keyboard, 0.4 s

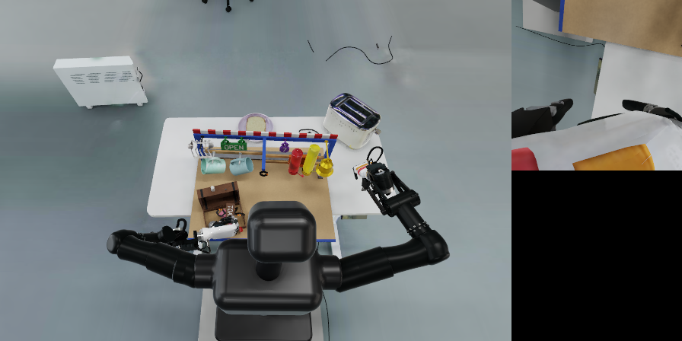R 439 1050 554, -4 98 -20, -19 19 97, 54, tips -45 109 189, -51 188 198, -51 123 149, -71 125 142, -93 128 136. L -112 1201 456, 17 62 77, 98 -8 -16, 37, tips -1 132 172, 4 192 184, 17 140 131, 32 150 122, 53 158 115. Camera 1299, 0 86 51, 100 0 0

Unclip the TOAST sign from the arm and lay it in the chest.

R> z7 L> a17 f14 s3 k6 q2 x37
